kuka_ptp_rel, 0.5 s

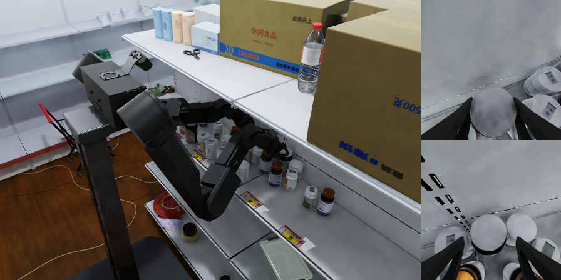R joints -23 16 18 -97 -6 -32 66, 535 -262 127, 76 -21 -61, -26 -97 0, 65. L joints 43 -2 -56 83 26 36 -59, 551 -72 137, 71 -28 -65, -36 -93 1, 49. Camera -298 -921 870, 49 67 -56, 81 -59 0

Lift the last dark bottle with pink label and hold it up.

R: PTP_REL {A1 -0.06, A2 0.09, A3 0.01, A4 -0.02, A5 -0.09, A6 -0.02, A7 0.01}
R: GRIP(65.5)
L: PTP_REL {A1 3.61, A2 0.47, A3 -0.23, A4 2.56, A5 -2.04, A6 3.36, A7 -7.34}
L: GRIP(5.6)
